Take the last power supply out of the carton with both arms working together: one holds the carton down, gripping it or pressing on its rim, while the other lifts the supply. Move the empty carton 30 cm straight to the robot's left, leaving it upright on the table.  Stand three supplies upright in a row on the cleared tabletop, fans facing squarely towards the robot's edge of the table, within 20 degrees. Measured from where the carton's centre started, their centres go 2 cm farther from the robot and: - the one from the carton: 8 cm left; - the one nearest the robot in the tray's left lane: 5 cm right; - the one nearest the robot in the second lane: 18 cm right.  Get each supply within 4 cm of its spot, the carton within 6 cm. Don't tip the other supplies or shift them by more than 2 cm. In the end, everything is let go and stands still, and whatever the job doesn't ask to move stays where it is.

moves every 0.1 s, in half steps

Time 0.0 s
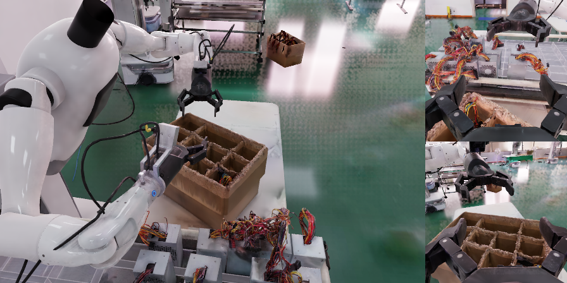C540 R488638428534512593594502465100e404633338 L493640449498518402400499502099e446626566

R507508501492500501500 L504508509506498504500
R512518503485498505500 L510514517513496509500
R522528501474496505500 L518522529524492513500
R528538503468496506500 L519528537529490515500
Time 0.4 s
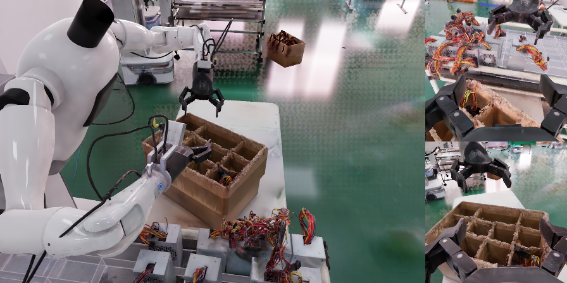C540 R490642428532522592594503466100e408630337 L494643452499527404400491498099e447622568

R528540505464494508500e559444489 L523532540531490515500
R528542505464494508500e567438494 L523534540532490516500
R532538503464496508460 L518532540532490516500
R529538507462494508460 L518530540532490516500e530446498
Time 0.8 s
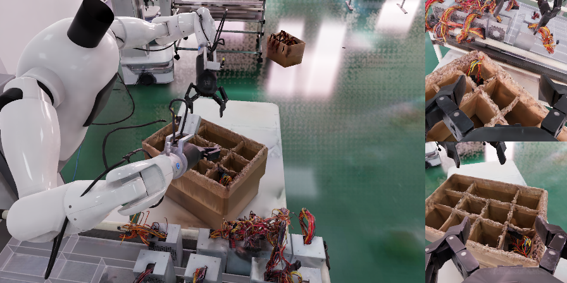C540 R497651429526550582595501469081e423617337 L499650461502550413403478485099e452611569

R527538507462494508460 L517530538532490516460e534446493
R527538507464494508460e574432524 L520528539533488516460
R527538507463496506468e567426527 L518530536533488514467
R531534506463500506480 L517528534533488514487
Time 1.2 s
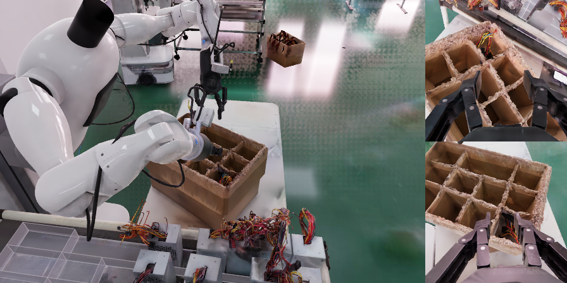C540 R502659430521571567596500471031e438604342 L503656469502568427409472470059e459602566

R529534507462500504493 L516528535533488514500e538446476
R526536508462498504500 L517526534534486511500e535440475
R526536508461498502500e560426561 L518526536533484509500
R527536507461502500500e556422565 L516526535533486509500
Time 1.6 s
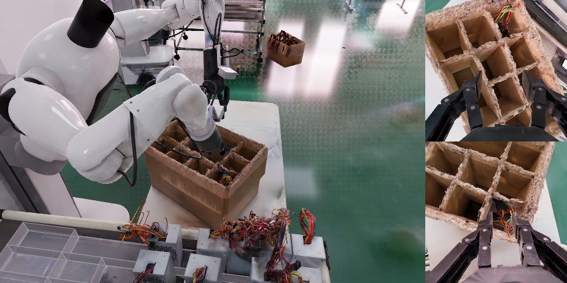C540 R508667430519587545595495470028e451592353 L506661476503584445416472454057e467592560

R529534507462502498500 L516528536533484509500
R526534510463500497500 L518526536532482508500e529444463
R521528508471502498500 L519526537533482505500e525442462
R516520506477500497500e524452557 L520524535532482503500
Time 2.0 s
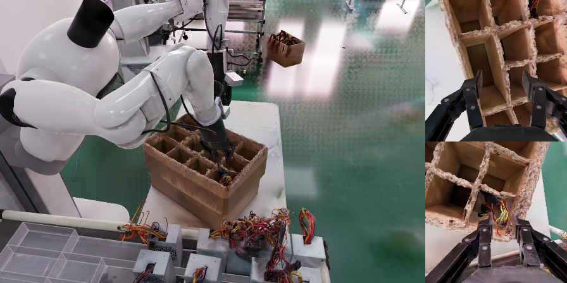C540 R513674431521595523594487470028e460583367 L510667483504594466425480437057e473582552

R510510502488500497500e506456528 L520526535532482503500
R504500505 L516526536530484504500
L513516523521490504500e514462463
L511512519517492503500e510464465
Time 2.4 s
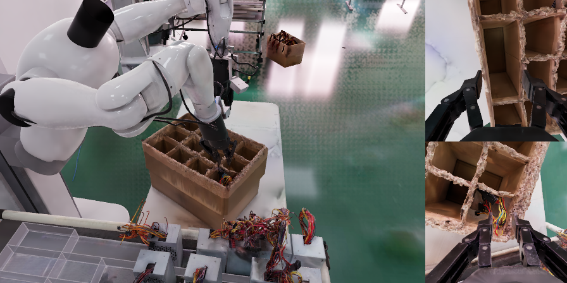C540 R513674431522595520594485470028e461578370 L513671490504599484433491427057e478576542

Re496480500 L511510515514490502500
Re494478501 L507510516512492503500
L507508516512494503500
L506508513510494502500e504470474
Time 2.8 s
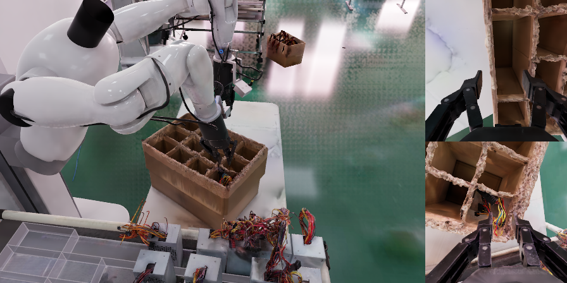C540 R514674431522595520594485470028e460576370 L514673492502600492437495423057e480573537

L504508509508494503500e500466476
L506506508508494503500
L506506508508496503500
L503506507507496501500
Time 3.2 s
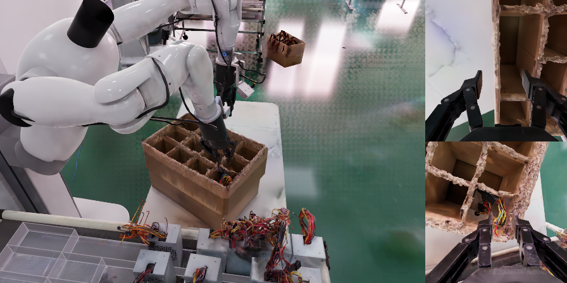C540 R513674431522595520594485470028e460576370 L516674494501600498440499420057e481569531

Re496486502 L501504506e500484485
Re496486502 L499502503e498484490
hold
hold
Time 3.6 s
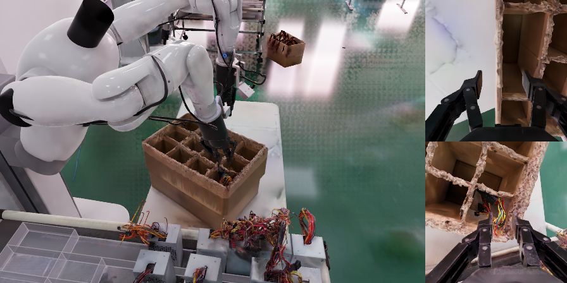C540 R514674431522595520594484470028e460574370 L516675495500600500441500419057e481567530

hold
hold
hold
hold
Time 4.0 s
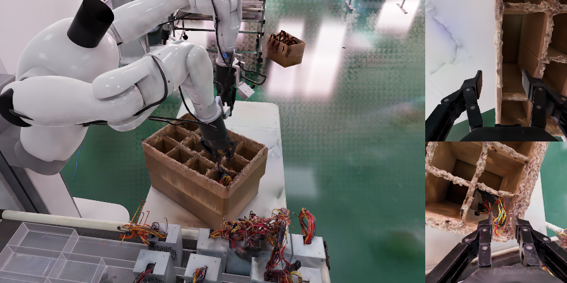C540 R513674431522595520594485470028e460575370 L516675495500600500441500420057e481567530

hold
hold
R506520504 L504520498
R510540507 L505542498500502500500
R510556508501502502500 L503558501
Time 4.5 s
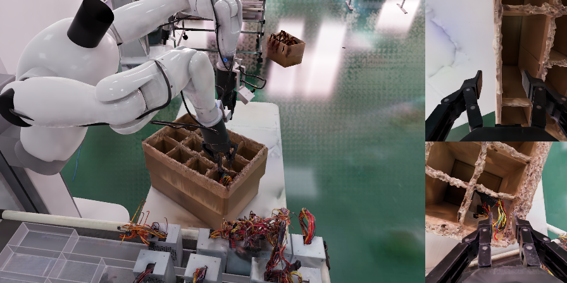C540 R515679432522595520594485470028e461577370 L516680494501600500440500420057e482569530

R511560510 L503560501501502502500e507516497
R508538507 L501538502e502500495
R504528505 L500534500
R505526502 L502536499
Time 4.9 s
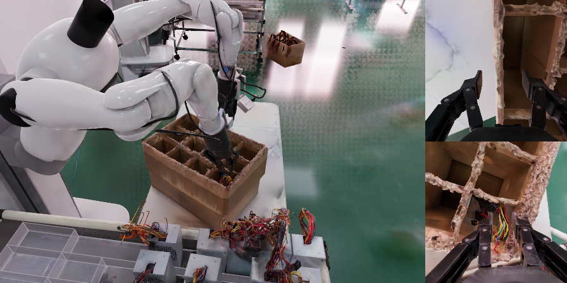C540 R516687433522595521594485470028e462582372 L517689494500600500439500421057e483572529

R500526500 L497534503
R500520500499502503500 L499528503
R500518500 L499526503
R498516501 L497526503
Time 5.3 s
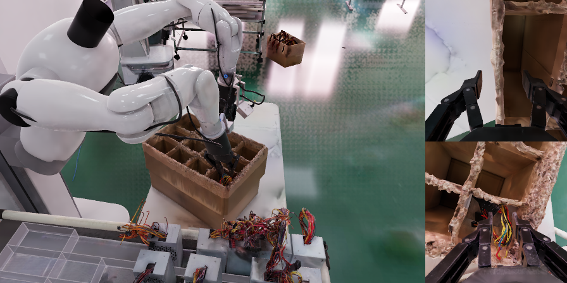C540 R516691433521596520594486469028e463584372 L517694494500600500439500421057e483575529

R498514501 L500520504
R498508501 L500514504
R498510501497502499500 L500506504
R498514501 L499502503e499492498
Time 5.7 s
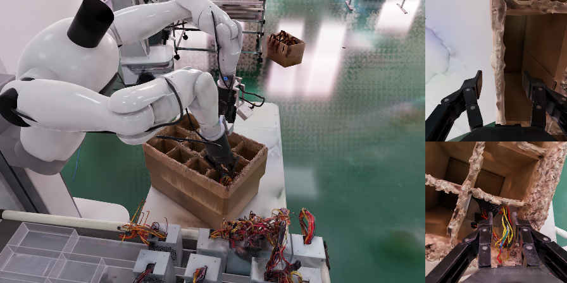C540 R516693433521596519594485468027e463585373 L517696494500600500439500421057e484576529

R498518501e503522503 Le499490498
R497518499e503524501
R495512498
R497506497
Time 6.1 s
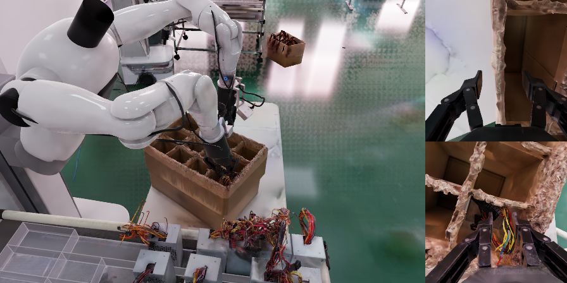C540 R516695434522596519594485469027e464588373 L517696494500600500439500421057e483575529

R497504499
R497504499
R497502499
hold
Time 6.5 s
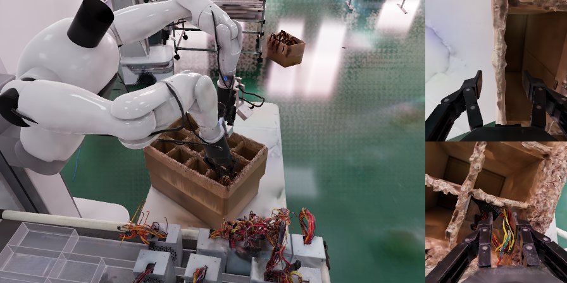C540 R516695434522596519594485468027e464588373 L516696495500600500439500421057e483575529

hold
hold
R503502497498500501487 L502500499500500500473
R507500497498500501487 L502500499500500500473
R504500498500500500477 L500500500500500500460
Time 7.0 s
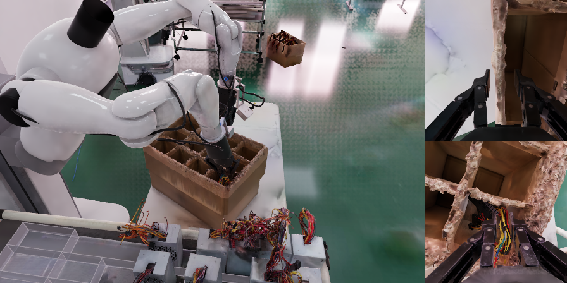C540 R517695433522596518594485468013e464588374 L517696494500600500439500421029e483575529

R500500500500500500483 L500500500500500500466
R498500501500500500492 L500500500500500500476
R501498502500500500493 L496500495498500501489
R501498502500500500493 L498500495498500501489
L498500495500500500488
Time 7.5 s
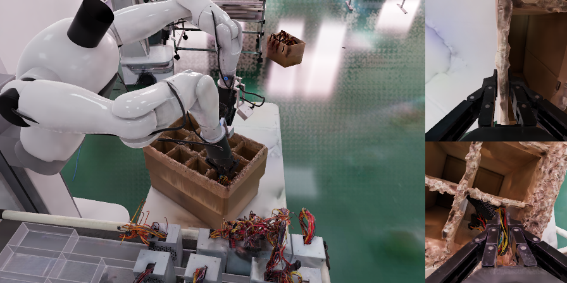C540 R517695433522596518594485468008e464588374 L517696495500600501439500420013e483575529

R500484500 L498500496
R500470500504498500493 L498500496
R506454504
R512442503505502496493
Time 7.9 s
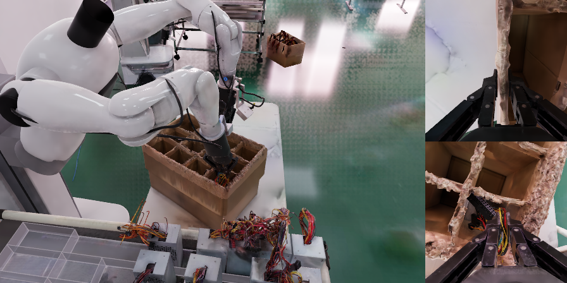C540 R515691433520596519594487469008e463585372 L517696495500600500439500421013e483575529

R509430505504500494493
R507422501504500494493
R510428502504502494493
R510428502504502494493
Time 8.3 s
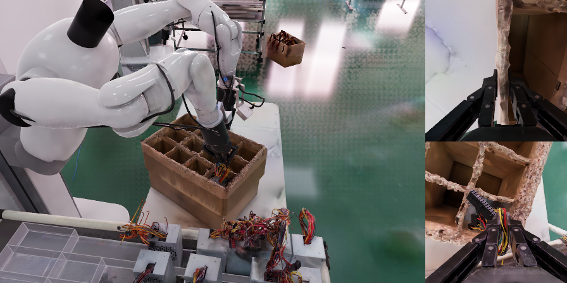C540 R515678432522595520594485468008e461578371 L517696495500600500439500421013e483575529

R507422501503500492493
R508420503503500492493
R507420501504502494493
R507418501504502494493
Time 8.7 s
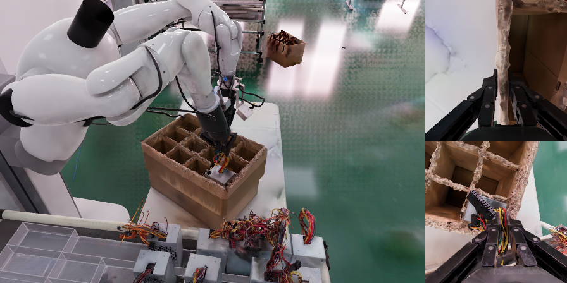C540 R514666432524595521593483468008e459571370 L517696495500600500439500421013e483575529

R510420502504500494493
R508420503504500494493
R508418503506502493493e471442498
R506420504506500493493e467440500
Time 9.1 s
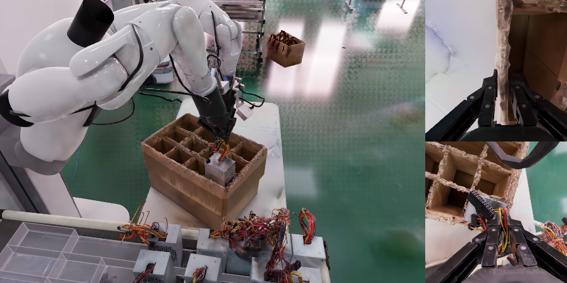C540 R513650431527594523593481468008e454561370 L517696495500600500439500421013e483575529

R510418502506502493493
R510416502505502491493
R506420504503500492493
R504424505504500494493
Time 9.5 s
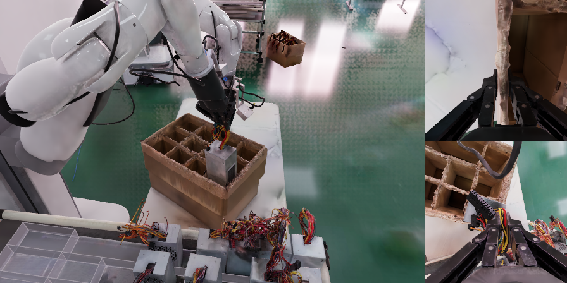C540 R513636431530592524592479467008e449553371 L517696495500600500439500421013e483575529

R506432504504500494493e472458511
R507442506505500496493e473460508
R509450505505500496493
R509462505504500494493
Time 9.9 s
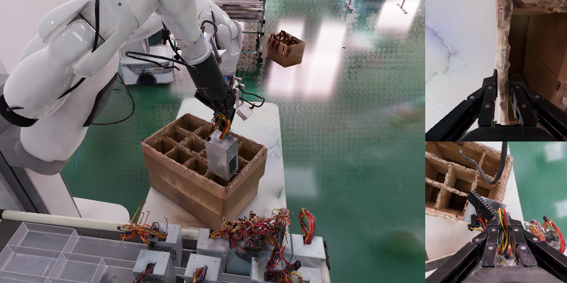C540 R513628431531592526592478467008e446547373 L517696495500600500439500421013e483575529

R505470502
R506470504
R507468506e484480507
R507472506e484478507
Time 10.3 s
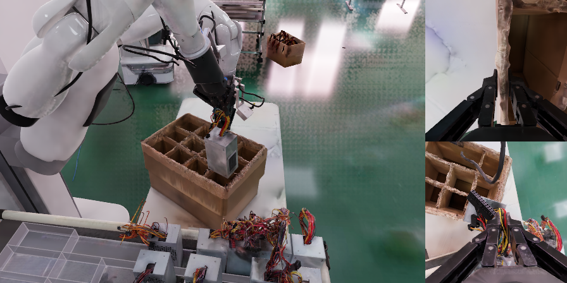C540 R512624430531591526592478467008e444545373 L517696495500600500439500421013e483575529

R509472505
R511472506505502496493
R509476505
R506482504
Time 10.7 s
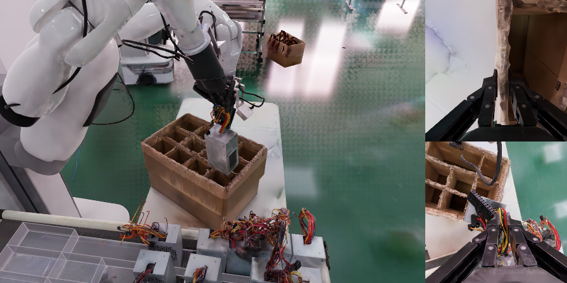C540 R513621430532591527592478466008e443543374 L517696495500600500439500421013e483575529

R507484506
R507486506
R507488506
R509488505
R509488505
R508490503
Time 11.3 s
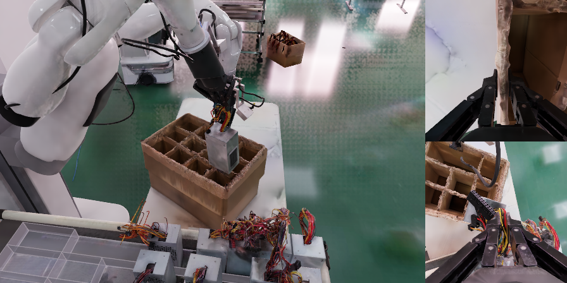C540 R513620431532591527591477466008e443543374 L517696495500600500439500421013e483575529

R505494502
R504496500
hold
hold
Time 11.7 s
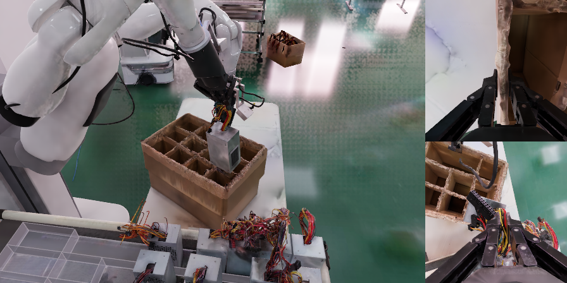C540 R514620431533590527591477466008e443543374 L517696495500600500439500421013e483575529

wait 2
R498500505498492496493 L501500522500498500490
R496500511497484493493 L502500543500496500490
R494500516496478491493 L505500570500492500490
R495502518498474490493 L504500582502490499490
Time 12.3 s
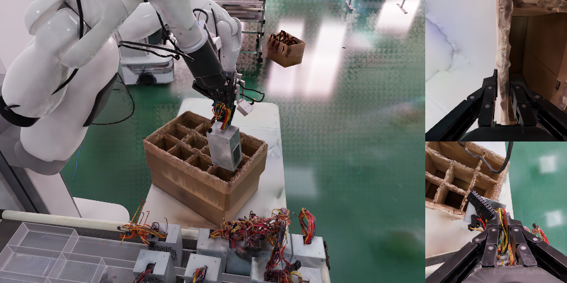C540 R513619434534589530593471479008e442543372 L517696502500600499442499418013e481575535

R496504515499480492493 L502500573503490501490
R495504513497480493493 L501500574503492501490
R494504516496474491493 L501500576503492501490
R497504517499478492493 L502500573503492501490
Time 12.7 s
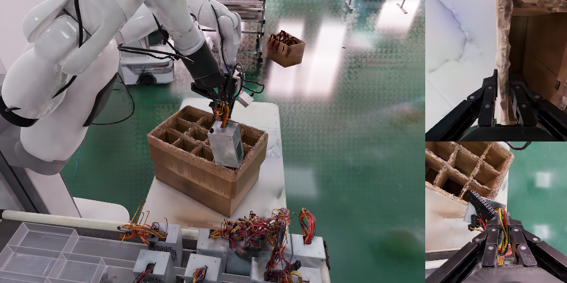C540 R512620437535588534594465495008e442545370 L518696516500600499447499415013e478576543

R497504517499478492493e497502493 L502500573503492501490
R495502518496476491493e497502493 L501500576502490499490
R494502516497478493493 L501500570502490499490
R494502516497478493493 L501500576502490499490
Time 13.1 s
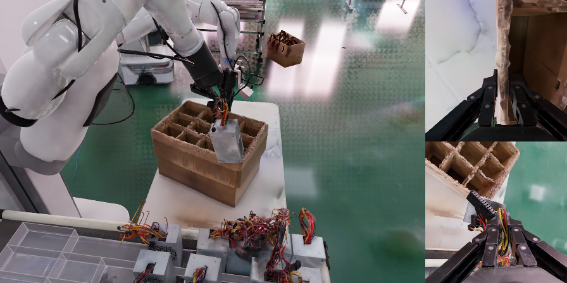C540 R511620440534586537591459512008e442546368 L519696528501600499452500412013e474577549

R494506516497476493493 L501500581502490499490
R495504518499478492493 L500500572500490500490
R495502518499478492493 L501500570500492500490
R493502519498474490493 L502500572499490498490
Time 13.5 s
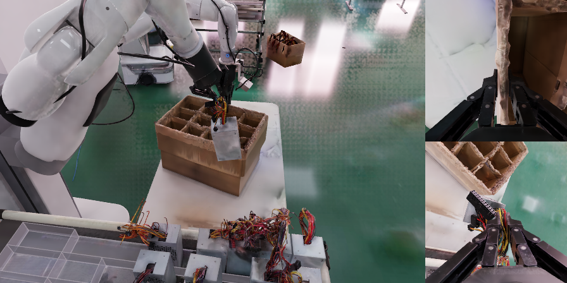C540 R510620443533585541584454528008e443548367 L520696543502600499457500410013e471579554

R495504518497478493493 L499500566501490497490
R495504518497478493493 L500500568501490497490
R493504519496474491493 L501500574501492497490
R492504517497478493493 L499500571499490498490
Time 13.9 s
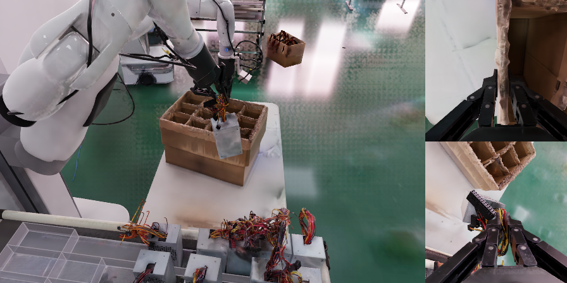C540 R509621447531584545575449543008e445550367 L521696556504600499462501407013e467580558

R492504517497478493493e500502500 L499500566499490498490
R491504519496474491493e503502501 L501500570499490498490
R496502520499478492493 L500500564499492498490
R495502522499474492493 L500500553499492498490
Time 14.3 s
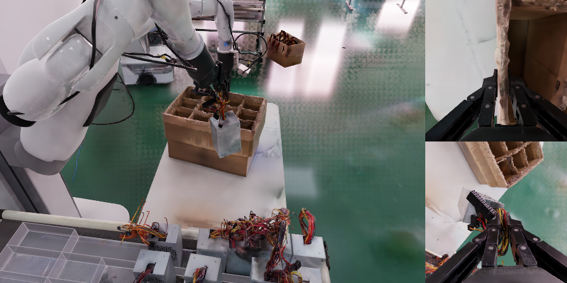C540 R508621450528583548562446557008e446552367 L521696569506600499467501405013e467583559

R492502526497468488493 L502500548499492498490
R489508529497466488493 L501500530500494500490
R487512530497464488493 L500500509
R487520530496466486493e510508507 L499500494
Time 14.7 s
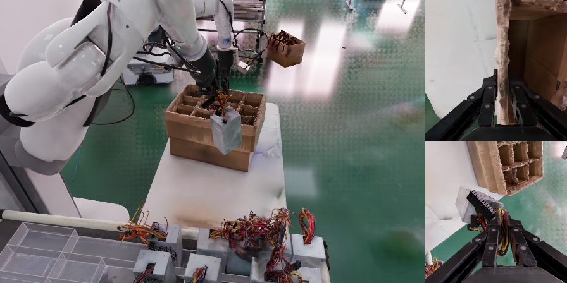C540 R507622455525582552543443570008e449555368 L522696575506600499470501404013e469584557

R488526532496466486493e509508505 L499500494e495492504
R486532533496466486493 L499500494
R488540536498466486493 L499500494
R486550537500466485493 L500500496
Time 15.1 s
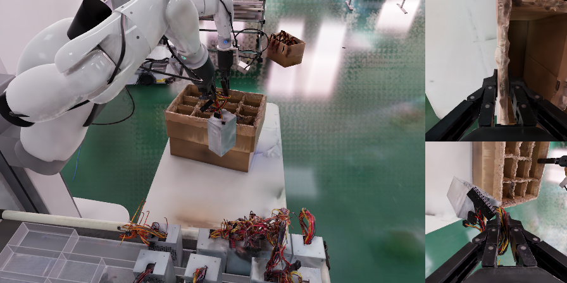C540 R504630462520581555514442580008e452559368 L522696575507600499470501404013e469584557

R487554539500466485493
R486558537500468485493 Le494494505
R487562539501468487494 Le494492505
R491542528502480490494 Le493494508
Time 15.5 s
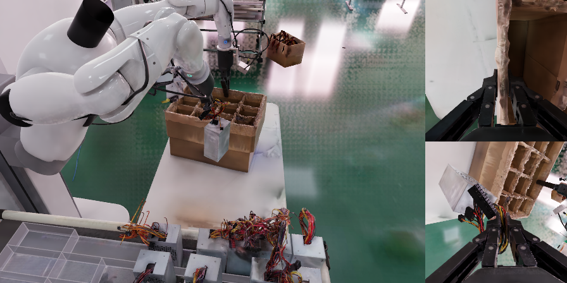C540 R502641468516580559489442581008e456568367 L522696575506600499470501405013e469584557

R491542528502480490494 Le493494508
R487554534501472488494 Le493494508
R488548527501478493494 Le493494508
R485546531501478493494 Le493494508
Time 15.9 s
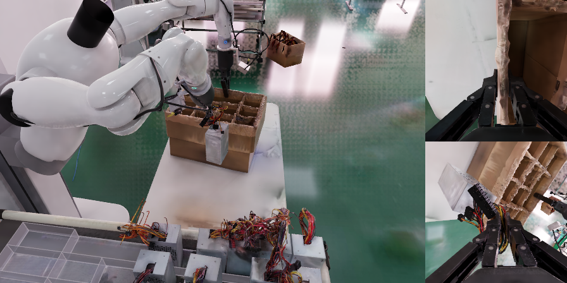C540 R501651473512578561472444578007e459577368 L522696574506600499470501405013e469584557

R486554537503472488494 Le493492508
R487546530503480492494 Le493492508
R485544531505480491494 Le493494508
R486552537504472485494 Le493494508
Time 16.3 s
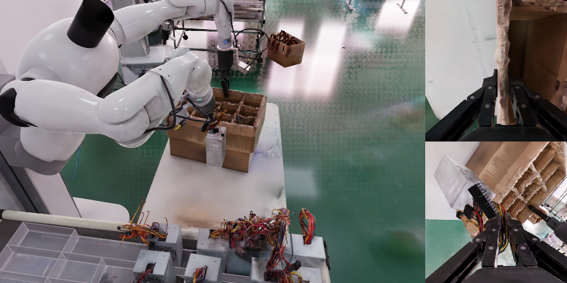C540 R500661478508576564454446571007e461586369 L522696574506600499470501405013e469583557

R485546529502480490494 Le493494508
R485544531505480491494 Le493494508
R483554536509474485494 Le493494508
R483548530507482490494 Le493492508
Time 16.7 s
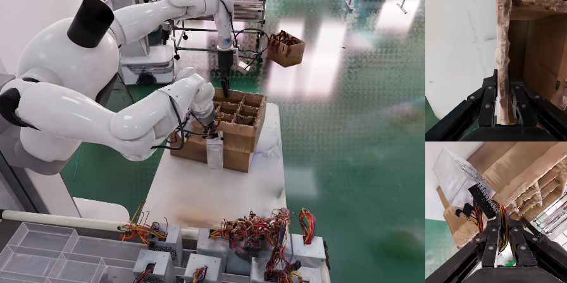C540 R498672483505574567439449561007e463596370 L522696574506600499470501405013e469583557

R487542524504488494494 Le493492508
R491544519502490495494 Le493494508
R490548516500492496494 Le493494508
R489536514501494497494 Le493494508
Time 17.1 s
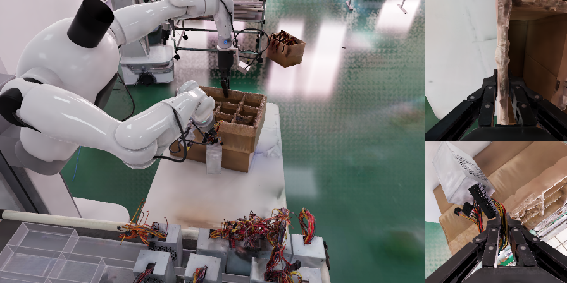C540 R498680485505573568434452557007e463603372 L522696574506600499470501405013e469583556

R489520514 Le493492508
R490518511500498500494 Le493492508
R493518508 Le493494508
R490518507497498499494 Le493494508
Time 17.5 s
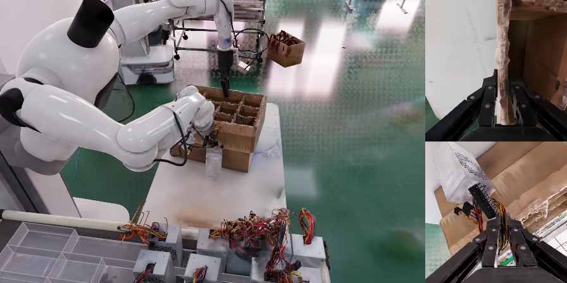C540 R498685486505574567433453557007e463605372 L522696574506600499470501405013e469583556

R488514508 Le493492508
R489512509498498501494 Le493492508
R492512510 Le493494508
R489514509498500501494 Le493494508
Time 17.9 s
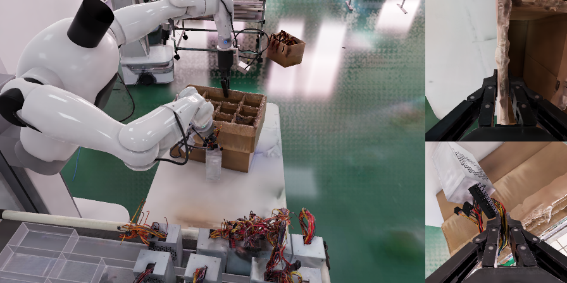C540 R498687486505575566433454558007e463606373 L522696574506600499470501405013e469583556

R490510507 Le493492508
R489502509 Le493492508
R493498508 Le493494508
R491498509 Le493494508
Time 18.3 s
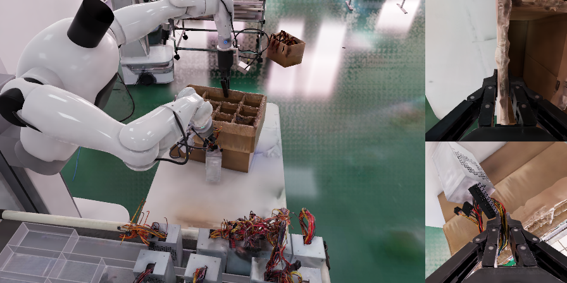C540 R498689486506576565433455559007e463606374 L522696574506600499470501405013e470583556

R491498509 Le493494508
R491498509 Le493494508
R492498506 Le493494508
R495500504 Le493494508
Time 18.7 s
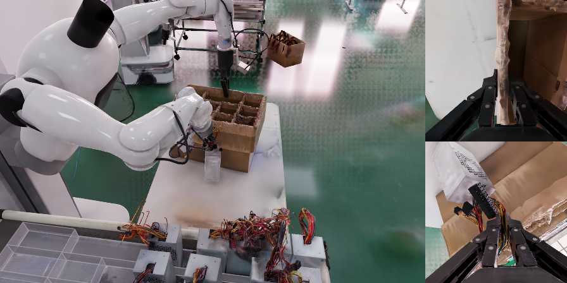C540 R497688487505575565433454558007e463606374 L522696574506600499470501405013e470583556

R496500502 Le493494508
Le493494508
Le493494508
Le493494508
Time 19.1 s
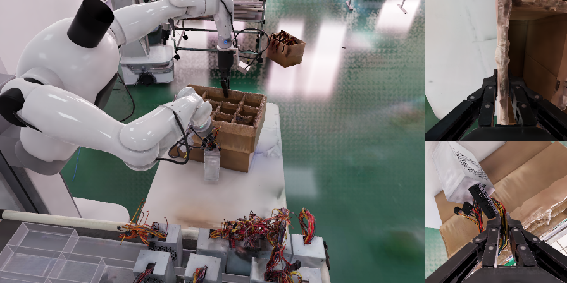C540 R496688487505575565433454558007e463606374 L522696574506600499470501405013e470583556

Le493494508
R504504500503504503494 Le493496508
R508508499505510506494 Le493496508
R510512498507512510494 Le493494508
R513514499509514509494 Le493494508
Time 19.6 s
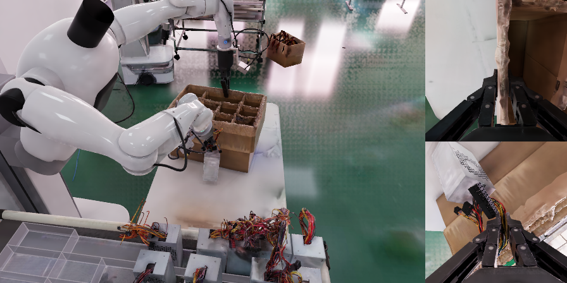C540 R498691487506573568439449561007e462609373 L522696574506600499470501405013e469583556

R513516499505516511494 Le493494508
R513516499503516512494 Le493494508
R510518498499512513494 Le493494508
R506518499499508512494 Le493494508
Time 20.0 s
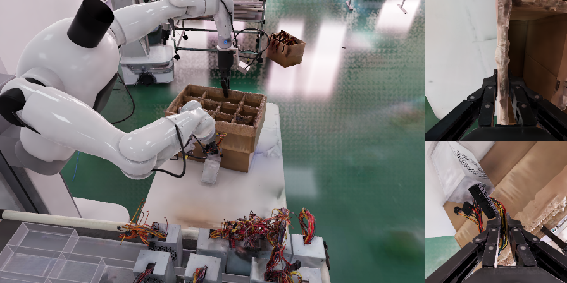C540 R501694486507573568450443566007e462612373 L522696574506600499470501405013e469583556

R499514503497504508494 Le493494508
R492512501 Le493494508
R488514499 Le493494508
R490516498 Le493494508
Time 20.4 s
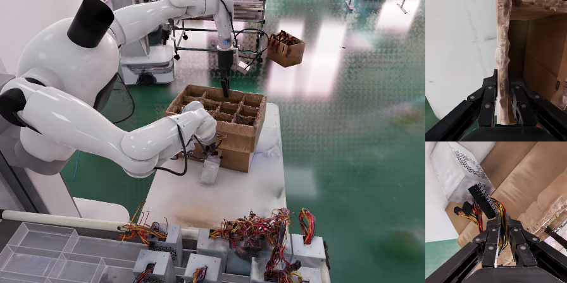C540 R501695486507573568452442567007e462612374 L522696574506600499470501405013e469583556

R491520495496498502494 Le493494508
R490520492 Le493494508
R489518490 Le493494508
R488518488 Le493494508
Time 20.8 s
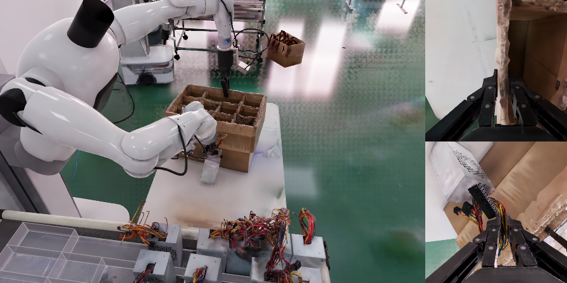C540 R501695487506573568452442566007e462612374 L522696574506600499470501405013e469583556

R490518487 Le493494508
R491518489 Le493494508
R491518489 Le493494508
R491518489 Le493494508
R491518489 Le493494508
R491518489 Le493494508
R491516489 Le493494508
R491516489 Le493494508
R491518489 Le493494508
R492516488 Le493494508
R492516488 Le493494508
R492516488 Le493496508
R492516488 Le493496508
R481516491 Le491496509
